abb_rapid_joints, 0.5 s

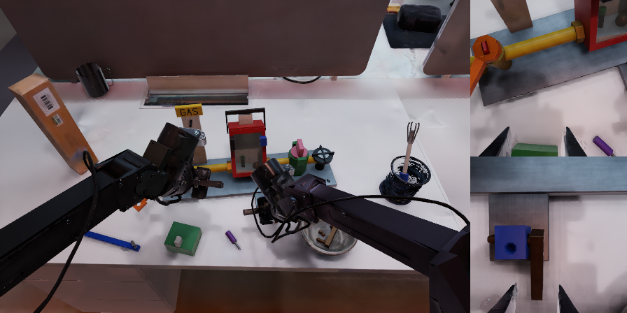R joints 38 108 78 -35 14 28, 367 -55 46, 43 6 -90, 14 -99 0, 26. L joints -31 88 77 -44 -14 -18, 368 138 170, 57 -7 -82, -13 -99 0, 29. Camera 0 1 707, 63 7 -77, 6 -100 -4
T_ROB_R: MoveAbsJ [37.5,108.3,77.9,-35.2,13.7,27.6], vmax, fine, tool0;
T_ROB_R: g_MoveTo 26.1;
T_ROB_L: MoveAbsJ [-31.0,87.9,76.7,-44.5,-14.1,-18.1], vmax, fine, tool0;
T_ROB_L: g_MoveTo 28.6;

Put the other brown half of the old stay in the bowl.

T_ROB_R: MoveAbsJ [36.7,111.5,78.6,-33.2,12.6,27.0], vmax, fine, tool0;
T_ROB_R: g_MoveTo 25.5;
T_ROB_L: g_MoveTo 30.0;
